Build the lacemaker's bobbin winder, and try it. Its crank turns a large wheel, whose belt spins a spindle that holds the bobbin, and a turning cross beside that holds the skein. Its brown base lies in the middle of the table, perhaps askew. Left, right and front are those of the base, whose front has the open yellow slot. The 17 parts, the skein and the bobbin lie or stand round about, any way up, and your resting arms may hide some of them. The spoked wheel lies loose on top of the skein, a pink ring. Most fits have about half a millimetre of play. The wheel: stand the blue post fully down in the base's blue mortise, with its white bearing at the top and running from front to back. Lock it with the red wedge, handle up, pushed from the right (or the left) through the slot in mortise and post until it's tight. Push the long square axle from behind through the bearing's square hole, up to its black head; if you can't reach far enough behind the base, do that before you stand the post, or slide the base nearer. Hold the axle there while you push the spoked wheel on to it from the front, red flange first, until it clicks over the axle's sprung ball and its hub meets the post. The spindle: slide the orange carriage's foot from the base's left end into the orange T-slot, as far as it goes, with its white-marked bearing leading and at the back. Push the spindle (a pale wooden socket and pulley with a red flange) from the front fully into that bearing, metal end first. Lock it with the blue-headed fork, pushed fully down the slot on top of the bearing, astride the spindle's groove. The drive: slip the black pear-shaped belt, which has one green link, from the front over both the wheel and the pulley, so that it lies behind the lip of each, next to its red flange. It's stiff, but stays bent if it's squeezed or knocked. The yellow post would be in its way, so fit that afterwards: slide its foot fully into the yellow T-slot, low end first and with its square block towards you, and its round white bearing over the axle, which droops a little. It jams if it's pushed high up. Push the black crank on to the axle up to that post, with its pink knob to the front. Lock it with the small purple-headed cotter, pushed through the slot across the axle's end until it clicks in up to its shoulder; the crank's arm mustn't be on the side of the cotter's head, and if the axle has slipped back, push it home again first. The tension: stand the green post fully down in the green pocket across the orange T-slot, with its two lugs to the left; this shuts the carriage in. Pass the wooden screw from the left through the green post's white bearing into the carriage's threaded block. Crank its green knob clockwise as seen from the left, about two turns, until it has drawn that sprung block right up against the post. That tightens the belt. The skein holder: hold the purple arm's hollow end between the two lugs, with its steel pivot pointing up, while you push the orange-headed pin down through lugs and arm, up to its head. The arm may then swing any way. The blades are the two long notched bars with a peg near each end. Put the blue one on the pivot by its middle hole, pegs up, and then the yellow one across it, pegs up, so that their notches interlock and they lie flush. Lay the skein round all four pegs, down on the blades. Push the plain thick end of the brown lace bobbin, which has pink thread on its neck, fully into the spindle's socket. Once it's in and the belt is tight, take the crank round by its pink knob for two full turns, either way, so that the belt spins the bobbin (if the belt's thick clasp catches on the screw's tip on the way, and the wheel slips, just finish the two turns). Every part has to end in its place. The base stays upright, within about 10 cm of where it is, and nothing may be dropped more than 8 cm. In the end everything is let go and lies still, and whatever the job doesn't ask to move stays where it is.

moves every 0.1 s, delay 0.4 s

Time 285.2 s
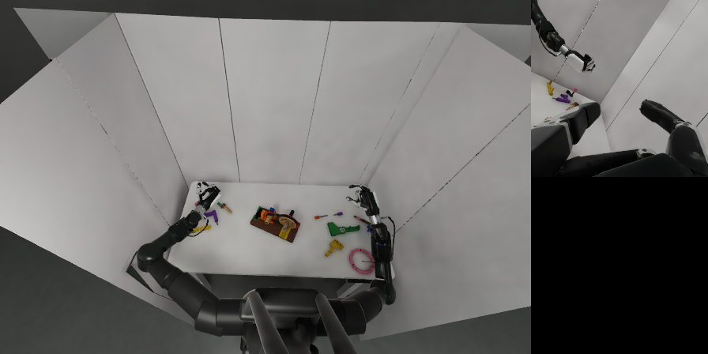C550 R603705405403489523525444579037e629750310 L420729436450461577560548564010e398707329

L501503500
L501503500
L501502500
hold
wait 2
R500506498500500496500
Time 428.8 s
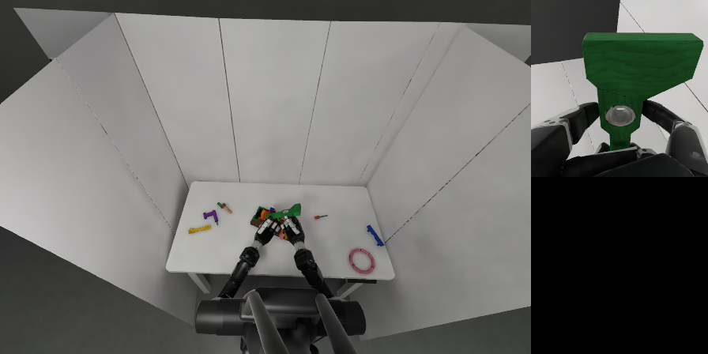C550 R531731391445430546520542588037e580780305 L514737392541415532518543589021e457782302

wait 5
R500500500500500500519
R500500500500500500519
R500500500500500500515
R500500500500500500506
hold
hold
hold
hold
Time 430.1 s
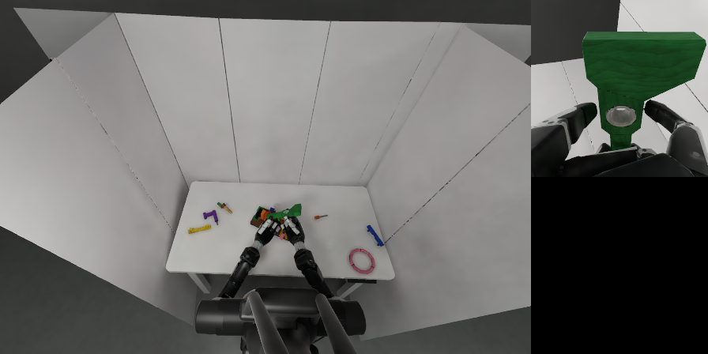C550 R531731390445430546520542588045e580780304 L514737392541415533518543589021e457782302

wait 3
R504502500
R508504499501500499500
R516511498
R524518498
R534521500499503497500
R540521501499504495500
R554513510502505489500e553485492
R565506517503506484500e564476500
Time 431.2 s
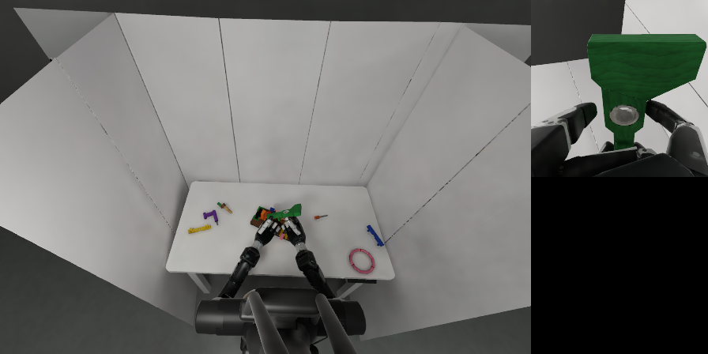C550 R533732389445429543518540590045e584779302 L514737392541415533518543589021e457782302

R576500525505509480500
R579495527507509478500
R580495528506509477500
R581495529506509477500
R576495527506508479500
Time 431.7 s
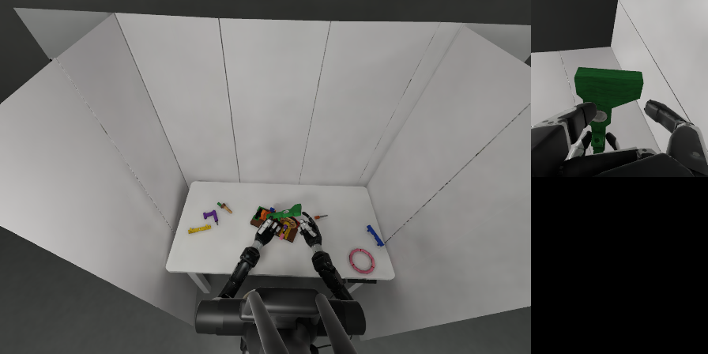C550 R555738391437437545529535589045e604774296 L514737392541415533518543589021e457782302

R573495525505508481500
R555495519503507486500
R538495513502505490500
R518496506502502495500
R507497503
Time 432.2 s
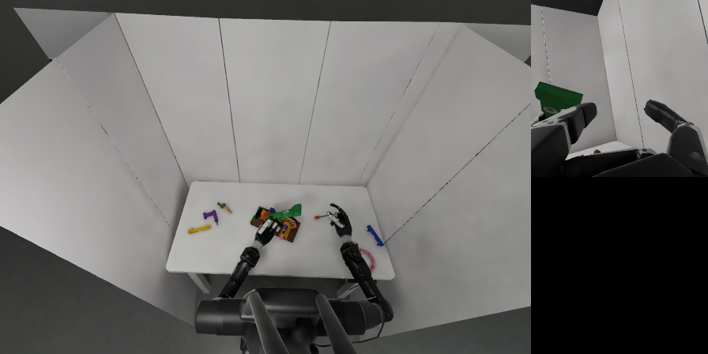C550 R590736402424457548547513587045e626759296 L514737392541415533518543589021e457782302

R503498501
R502498501
R502499501
R502499501
hold
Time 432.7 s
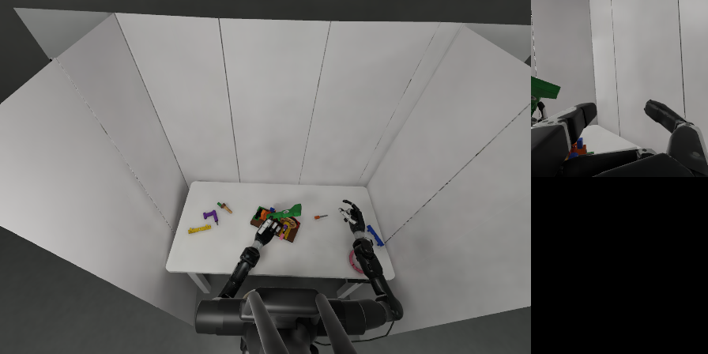C550 R603735406422465551553505585045e632752296 L514737392541415533518543589021e457782302

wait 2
L495500505501501504490
L489500511502501508490
L476496524505501518490
L467491533507501526490
L458484540510502532490e421449552
